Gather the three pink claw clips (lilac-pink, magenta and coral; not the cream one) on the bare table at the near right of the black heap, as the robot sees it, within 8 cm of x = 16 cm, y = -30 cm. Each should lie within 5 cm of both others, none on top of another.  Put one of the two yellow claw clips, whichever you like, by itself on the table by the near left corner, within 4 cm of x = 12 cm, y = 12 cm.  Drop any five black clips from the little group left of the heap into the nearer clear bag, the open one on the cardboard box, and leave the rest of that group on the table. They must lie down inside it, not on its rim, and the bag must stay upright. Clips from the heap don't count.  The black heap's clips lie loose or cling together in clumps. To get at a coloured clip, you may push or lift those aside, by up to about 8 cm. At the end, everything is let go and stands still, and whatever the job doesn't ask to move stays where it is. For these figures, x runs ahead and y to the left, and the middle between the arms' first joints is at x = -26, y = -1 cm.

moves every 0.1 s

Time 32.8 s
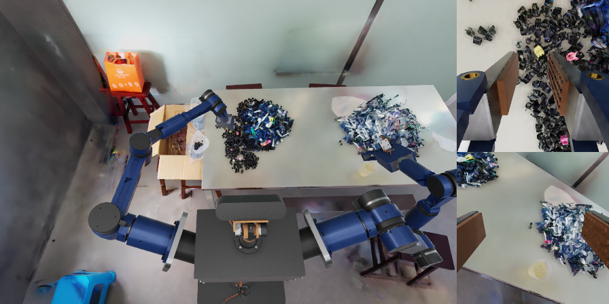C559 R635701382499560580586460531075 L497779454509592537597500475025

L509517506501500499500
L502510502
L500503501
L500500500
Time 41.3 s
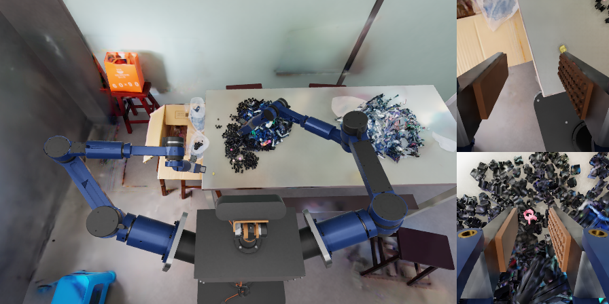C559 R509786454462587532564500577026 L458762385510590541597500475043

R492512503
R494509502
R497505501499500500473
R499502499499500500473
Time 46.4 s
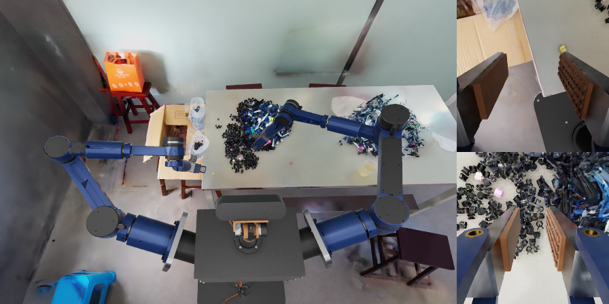C559 R523775421470594517552501586022 L458762385510590541597500475043

R437497512499497497500
R446507511
R455517510
R474519506
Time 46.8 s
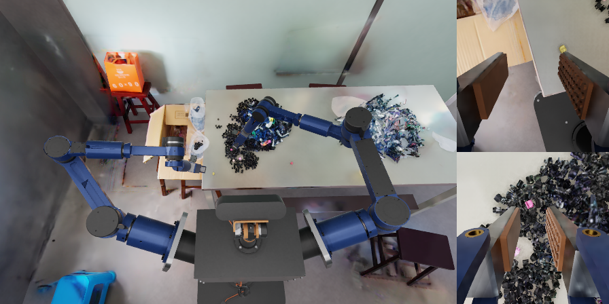C559 R502778426471594516549500587022 L458762385510590541597500475043

R488517501501500501500
R497510501
R500503500
hold
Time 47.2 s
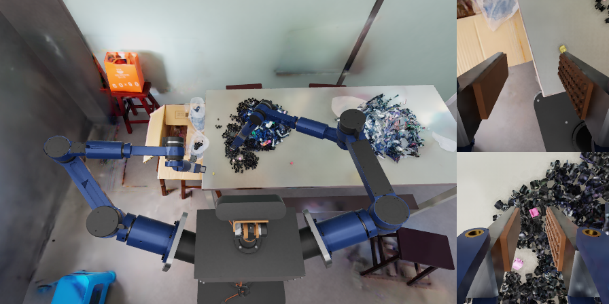C559 R500782426470594516549500587022 L458762385510590541597500475043

hold
R499506502500500501500
R497512503501500502500
R497516502
R496516502501500502500
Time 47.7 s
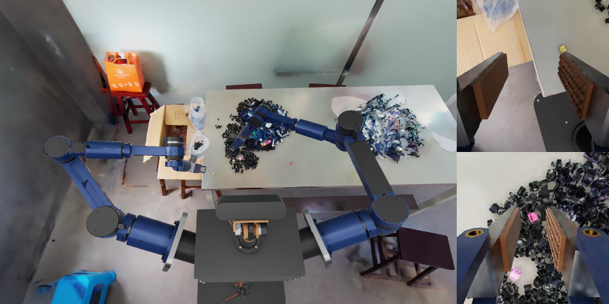C559 R499786427468593518549501587022 L458762385510590541597500475043

R496513502
R498510502
R499505501500500500477
R500502500500500500477
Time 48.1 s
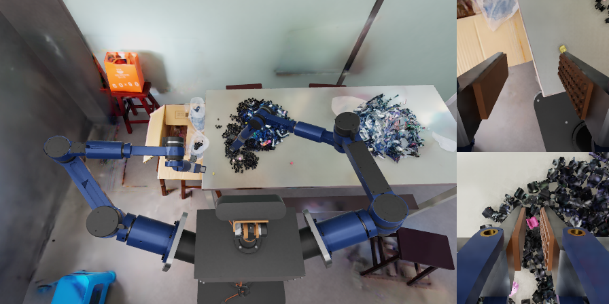C559 R498790428467593518549501587011 L458762385510590541597500475043

R500500500500500500488
R500500500500501500491
R500500500500501499491
R500500500500500499491
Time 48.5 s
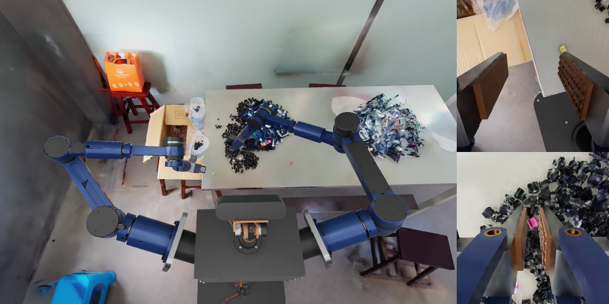C559 R498790428467593518549501587009 L458762385510590541597500475043

hold
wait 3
R500493500
R500486500
R508474498
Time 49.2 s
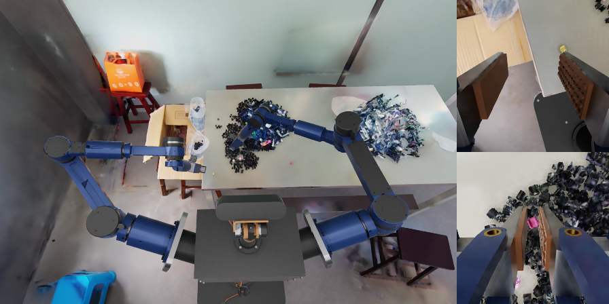C559 R499786427468593518549500587010 L458762385510590541597500475043

R517465495
R537477490501502501491
R553494484
R561501482500502501491
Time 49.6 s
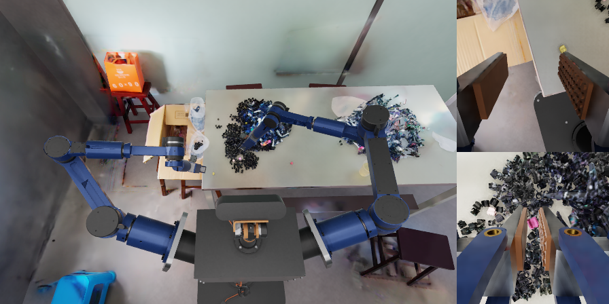C559 R515779421467592519550501586010 L458762385510590541597500475043

R560501482500503501491
R560501482
R560500481501502500491
R561501481501503500491
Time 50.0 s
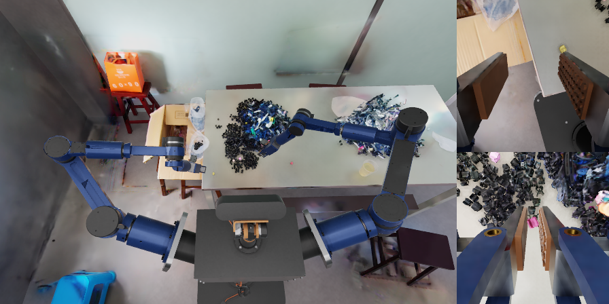C559 R540779413467592520553500585009 L458762385510590541597500475043

R561501481
R560501481500503501491
R560501481500503501491
R557506482500503500491
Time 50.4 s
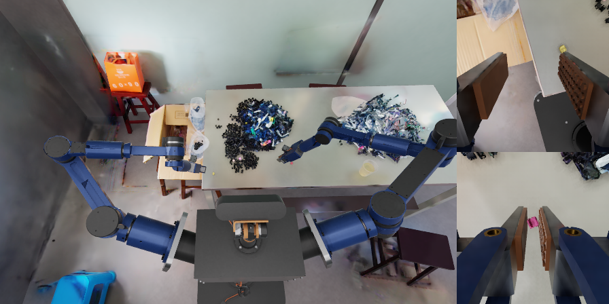C559 R564780405466592522555501583009 L458762385510590541597500475043

R553511484
R531520490
R511527497
R501522498
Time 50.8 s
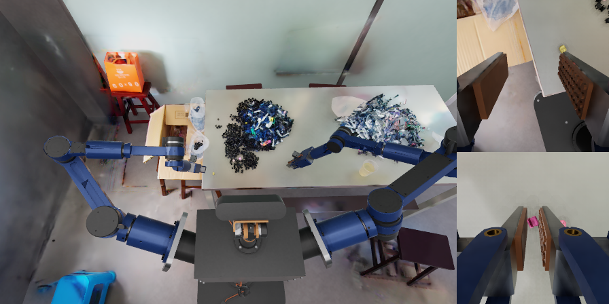C559 R575788401467592522556500583009 L458762385510590541597500475043

R501514499
R501506500
hold
hold
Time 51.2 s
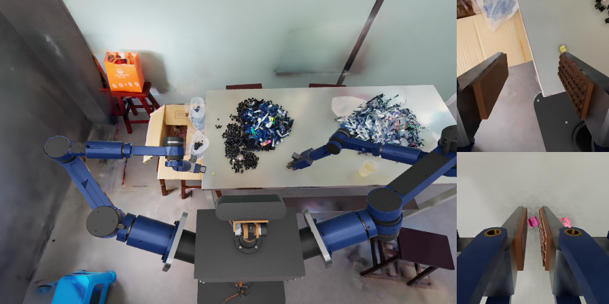C559 R575790401467592522557501582009 L458762385510590541597500475043

hold
R500500500501500500514
R500500500501500500509
R500492500500500500507
R500485500
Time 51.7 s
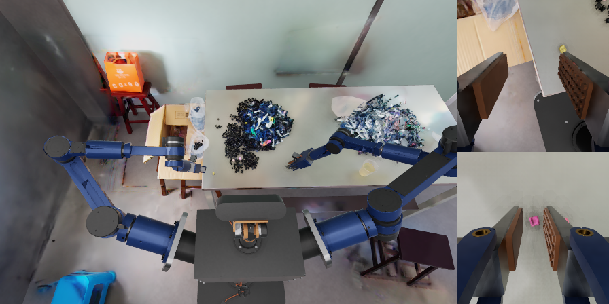C559 R575788401467592522557501582017 L458762385510590541597500475043

R491473502501503501500
R481464503501506501500
R460475506502513501500
R443491508504519501500
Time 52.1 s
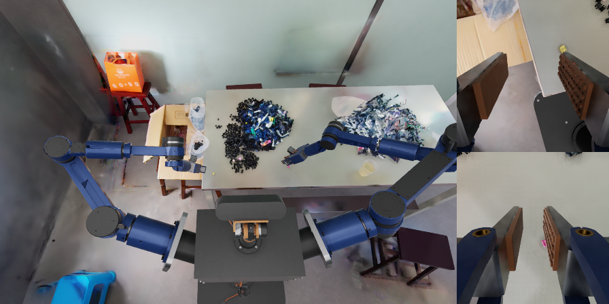C559 R564778403471591529571501571017 L458762385510590541597500475043

R435497506504518501500
R435497506504518502500
R434497505504518502500
R434498504503517501500
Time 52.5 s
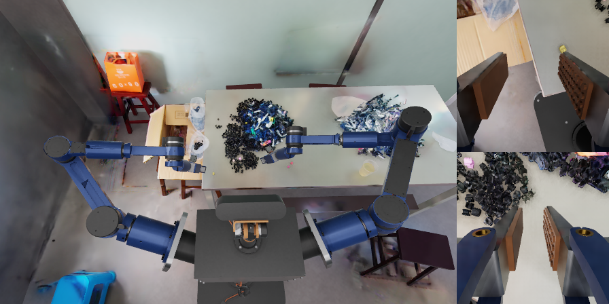C559 R539778406480589541589500545017 L458762385510590541597500475043

R434498504503518501500
R434498504503519502500
R445508507503514502500
R457517511502510501500
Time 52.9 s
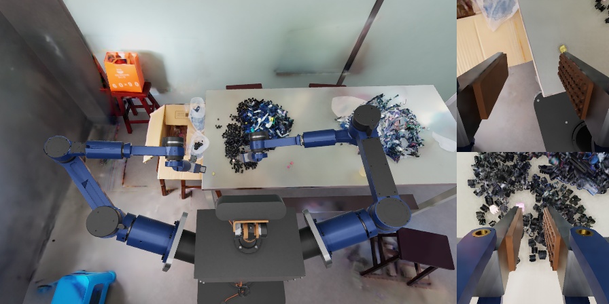C559 R515779410490587548598500521017 L458762385510590541597500475043

R477519510501505500500
R491517506
R498509504
R499502501
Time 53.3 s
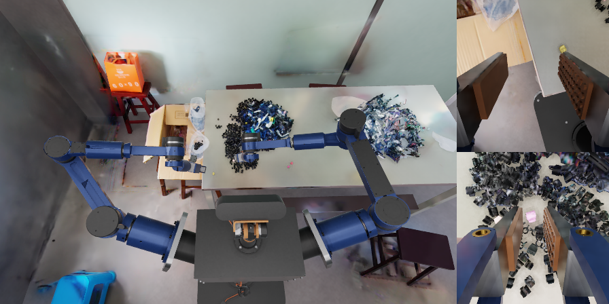C559 R511785412492587548598499518017 L458762385510590541597500475043

hold
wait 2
R499506505
R498512510
R498513509
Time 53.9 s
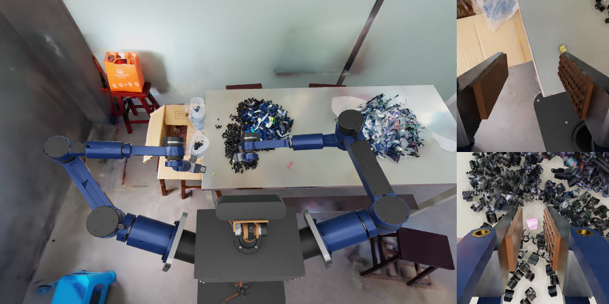C559 R511788415491587549598500518017 L458762385510590541597500475043

R498512507
R499510506
R500508504
R500504502
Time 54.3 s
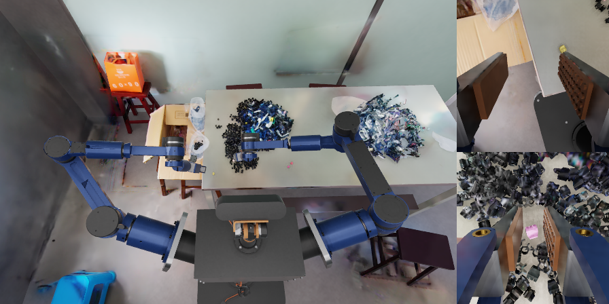C559 R510791417491587549598500518017 L458762385510590541597500475043

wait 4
R500501500
hold
R500501500
R500501500
R500501500
R500500500
hold
R500499500
hold
R501500497
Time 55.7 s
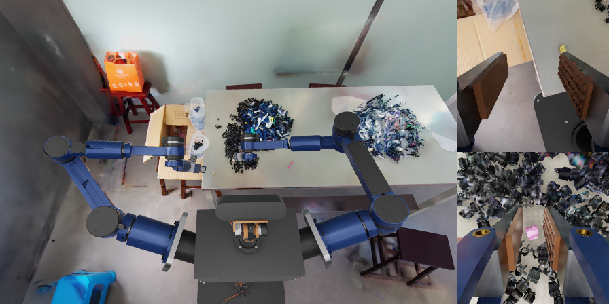C559 R510792417491587549598500518017 L458762385510590541597500475043

R502500493
R501500495500500500482
R500500499500500500482
R500500500500501500490
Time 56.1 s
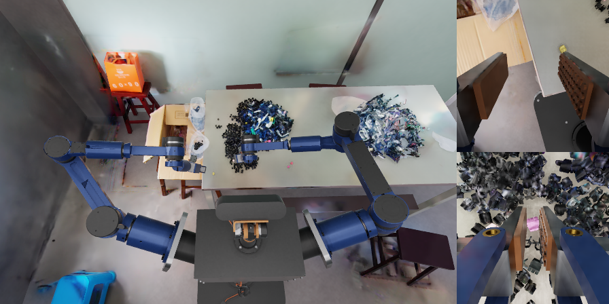C559 R510792415491587549598500518010 L458762385510590541597500475043

R500500500500501501490
R500500500500500501490
hold
hold
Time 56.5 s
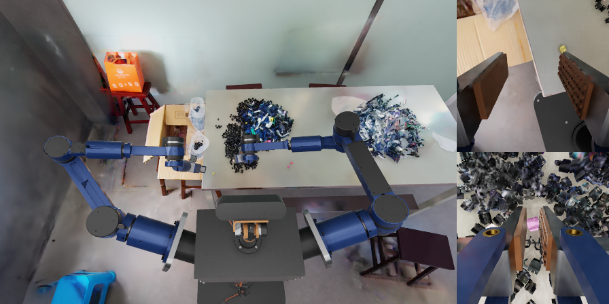C559 R510792415491587549598500518010 L458762385510590541597500475043

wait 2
R500491500
R500483500
R509469499500497500490
R518458497500494499490
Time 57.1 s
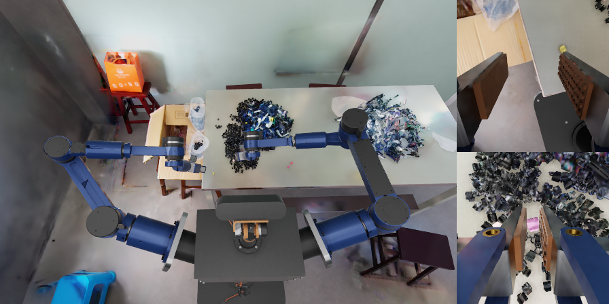C559 R513782414489587548598500521010 L458762385510590541597500475044

R540473495500488500490
R558493491500483500490
R569501489499483499490
R568501489499482500490
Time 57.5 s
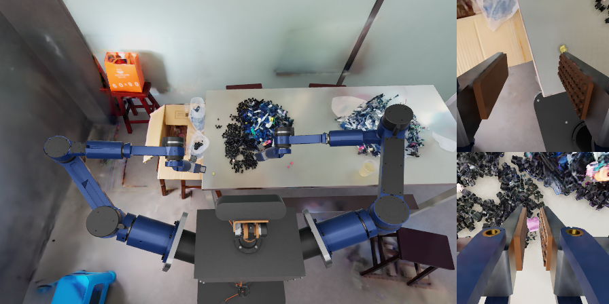C559 R535778410477587543588500547010 L458762385510590541597500475044

R569501490499482500490
R570502489499483499490
R569502489499484500490
R569502489499484500490
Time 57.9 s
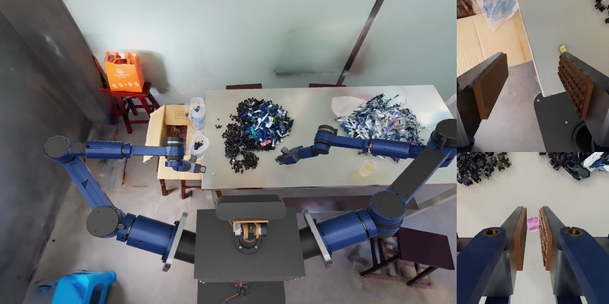C559 R562779404466588534570500572010 L458762385510590541597500475044

R566504490499485499490
R562507490498485500490
R538520494498493500490
R519531499
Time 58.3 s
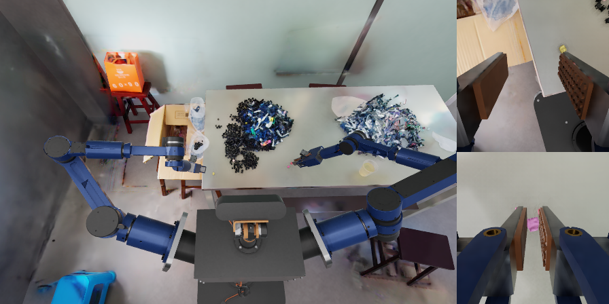C559 R582784402461588527557500582010 L458762385510590541597500475044

R504525497
R501515498
R500507499
R500502500
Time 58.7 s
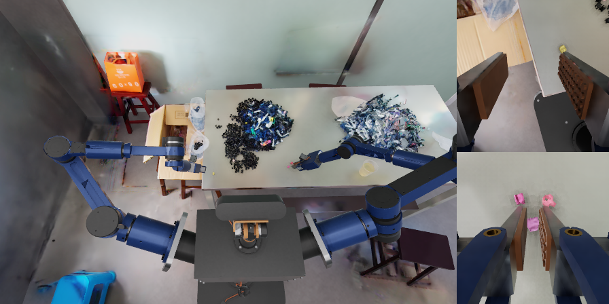C559 R582790401461589526557501582010 L458762385510590541597500475044

hold
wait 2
R500500500500500500514
R500500500500500500513
R500493500500500500512
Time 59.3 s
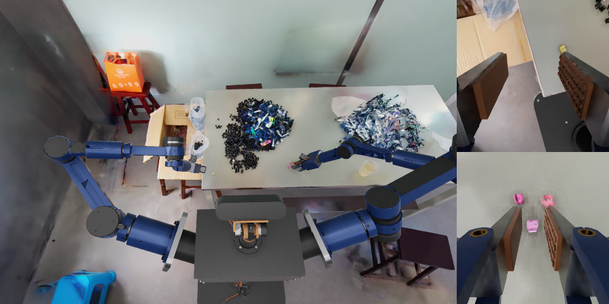C559 R582789401461589526557501582020 L458762385510590541597500475044

R500487500
R503473500
R505461498
R518457494501500500523
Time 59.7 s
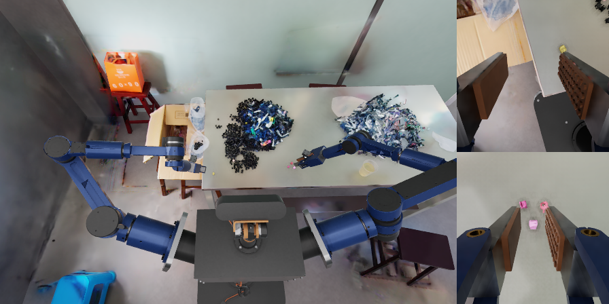C559 R585777400461589525556501583025 L458762385510590541597500475044

R530457490501500500523
R535464489501501500515
R534470489
R524480492
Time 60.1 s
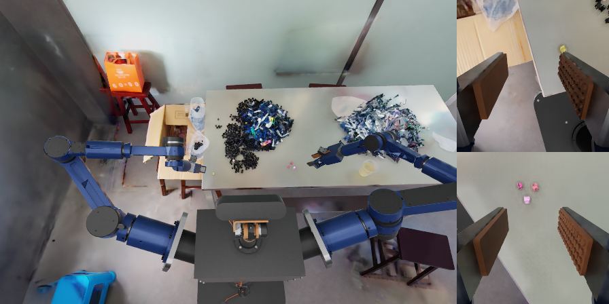C559 R598763395461588526556500583043 L458762385510590541597500475044

R515488496
R506494498
R502498500
hold
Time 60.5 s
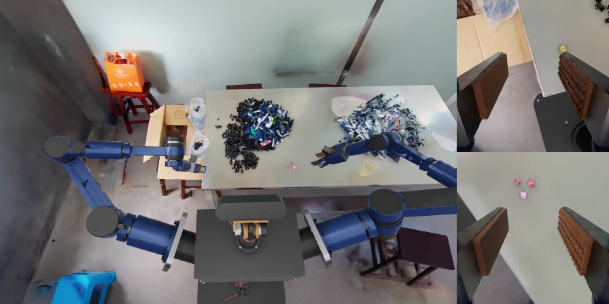C559 R600761394462588527557500582043 L458762385510590541597500475044

hold
hold
hold
hold
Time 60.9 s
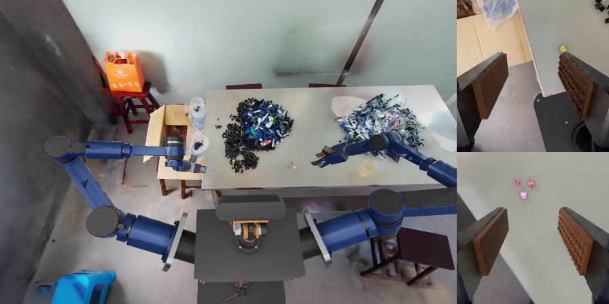C559 R600761394462588527557500582043 L458762385510590541597500475044

hold
hold
hold
hold
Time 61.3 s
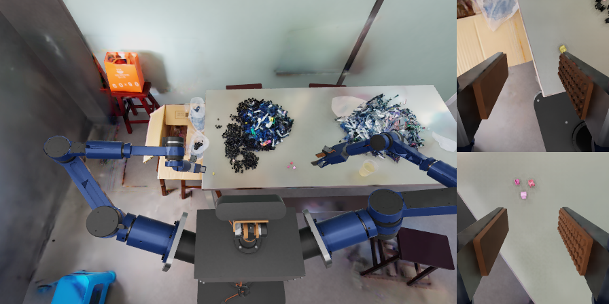C559 R600761394462588527557500582043 L458762385510590541597500475044

hold
hold
hold
hold
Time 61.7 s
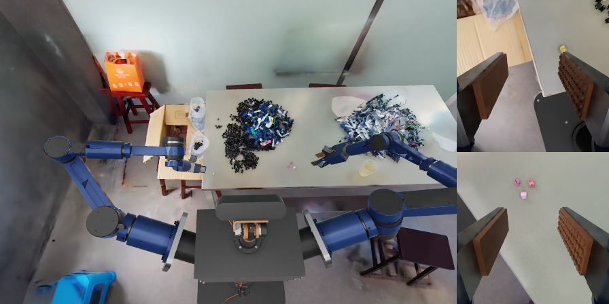C559 R600761394462588527557500582043 L458762385510590541597500475044

done
